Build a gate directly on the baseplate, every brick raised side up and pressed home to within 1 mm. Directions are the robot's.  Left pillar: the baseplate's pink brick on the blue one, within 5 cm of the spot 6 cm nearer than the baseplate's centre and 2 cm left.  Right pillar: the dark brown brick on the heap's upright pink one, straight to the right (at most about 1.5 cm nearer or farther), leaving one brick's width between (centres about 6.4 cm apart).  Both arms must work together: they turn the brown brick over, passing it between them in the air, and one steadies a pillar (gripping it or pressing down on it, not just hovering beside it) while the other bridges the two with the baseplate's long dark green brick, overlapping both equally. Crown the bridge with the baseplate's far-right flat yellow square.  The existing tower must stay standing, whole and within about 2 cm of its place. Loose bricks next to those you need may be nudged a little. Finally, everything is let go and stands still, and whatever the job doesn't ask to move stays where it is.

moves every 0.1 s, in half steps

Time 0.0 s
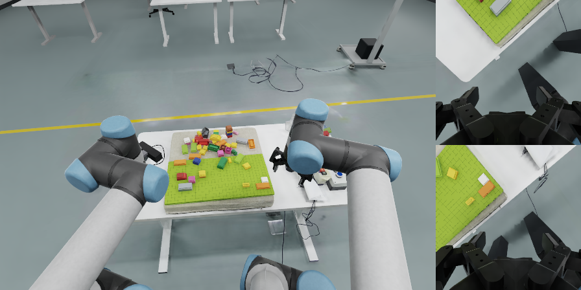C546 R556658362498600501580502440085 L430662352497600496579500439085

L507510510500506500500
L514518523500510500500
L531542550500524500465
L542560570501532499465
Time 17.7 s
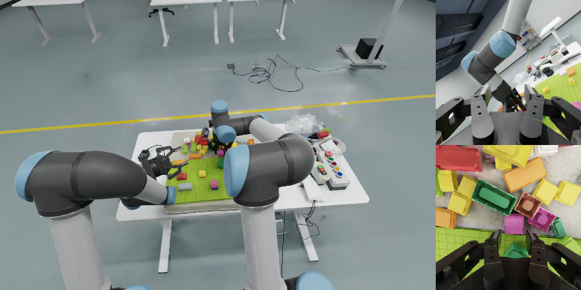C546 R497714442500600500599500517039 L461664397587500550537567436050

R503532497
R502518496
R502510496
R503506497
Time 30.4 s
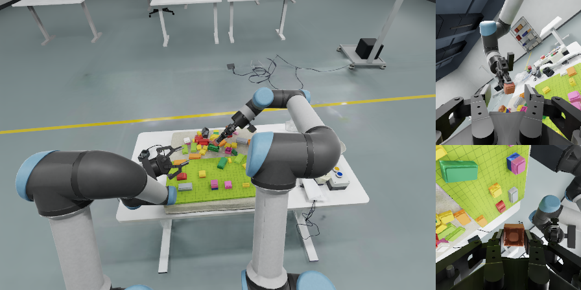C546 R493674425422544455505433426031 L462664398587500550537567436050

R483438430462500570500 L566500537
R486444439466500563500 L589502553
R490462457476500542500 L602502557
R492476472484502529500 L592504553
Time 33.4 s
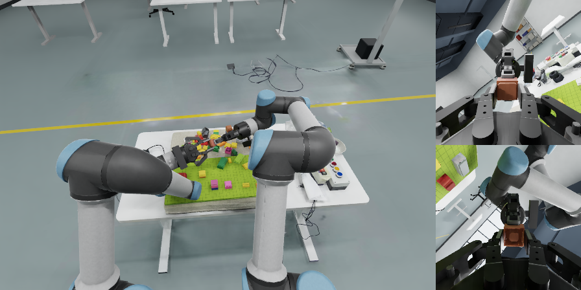C546 R491664414413500451533426442031 L487664412587500550537567436031

L500500500500500500470
L500500500500500500470
L500500500500500500471
L500500500500500500471
L500500500500500500471
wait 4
R500500500500500500519
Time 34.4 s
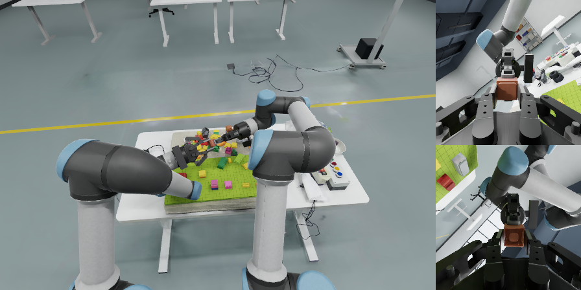C546 R490664414413500451533426442032 L487664412587500550537567436029

R500500500500500500519
R500500500500500500517
hold
hold
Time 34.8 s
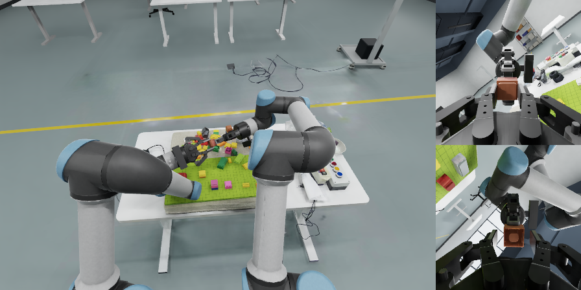C546 R490664414413500450533426442050 L487664412587500550537567436029

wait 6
R514500509 L497500497
R528500518 L494500497
R567508530503502494500 L481502485497500503490
R597518535509502489500 L467504477494498506490
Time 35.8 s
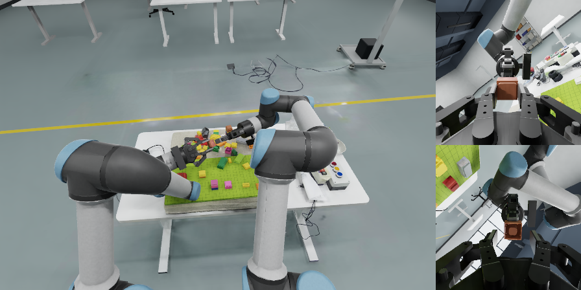C546 R498665417413502451532426441050 L485665411587502550536567435029

R618534525515502478500 L487524466475494532490
R620544513520502469500 L513542465458490554490
R620550501525502462500 L539554463448490572490
R620552498525502462500 L545554468446488574490
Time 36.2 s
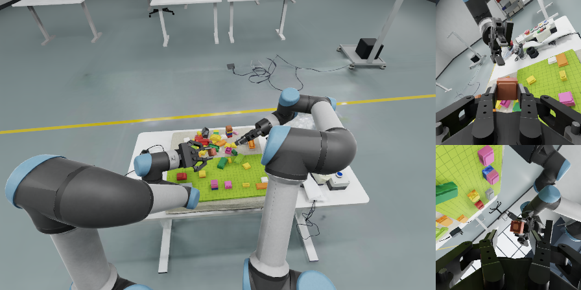C546 R519674419415525453517430431050 L488673405576543549519556420030

R618552495523504461500 L550554469446488574490
R618552495523504461500 L549554467445488572490
R605544497522504465500 L549552467445488572490
R593538496520502469500 L549550470445488572490
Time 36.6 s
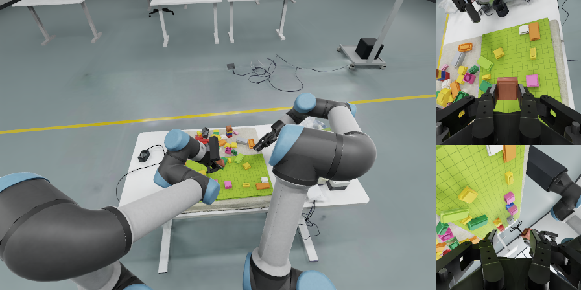C546 R539683418424551460500438421050 L497684400541587529505529405030

R564526497515502481500 L549556470446488571490
R544518500509500486500 L547564471448488567490
R520506500503500494500 L534582478462492547490
R511502500 L521594488477496531490
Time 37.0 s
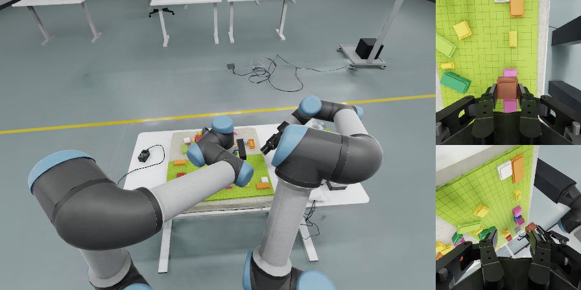C546 R546686418428559463495443418050 L504697395504600502506502400030

R503498500 L507582496491498511490
L503558497497498506490
L500530500
L499520499
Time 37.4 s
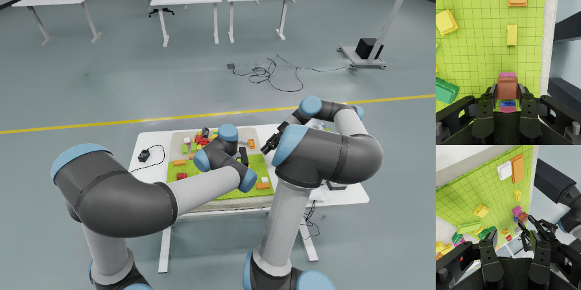C546 R546686418428559463495443418050 L505707395500600500507500400030

L499508499
L499504499
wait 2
L499508499
L499514499
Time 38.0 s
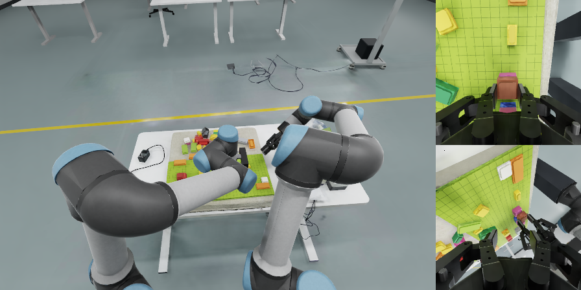C546 R547686418428559463495443418050 L505708395500600500507500400030

L499514499
L499510499
L497506497
L496506496
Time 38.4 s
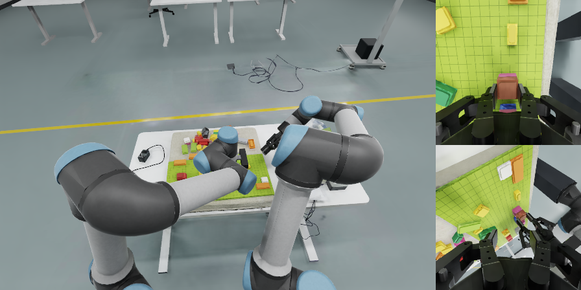C546 R547686418428559463495443418050 L505709395500600500507500400030

L499506496
L502504496
L504502499
L503502503
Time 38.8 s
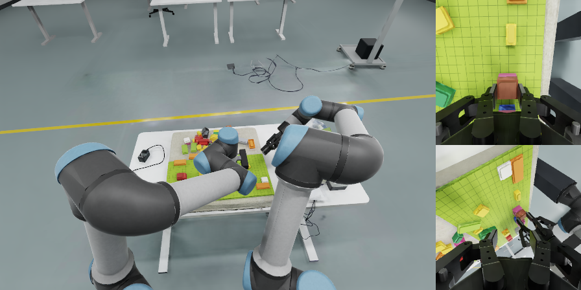C546 R547686418428559463495443418050 L505710394500600500507500400030

L498502504
L496502504
L493502501
L493502498
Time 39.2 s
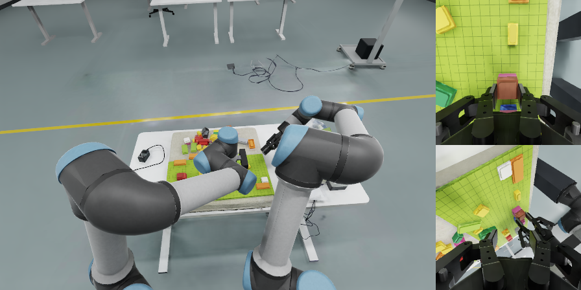C546 R547686418428559463495443418050 L505710395500600500507500400030

L494500497
L497500494
L500500494
L502500493
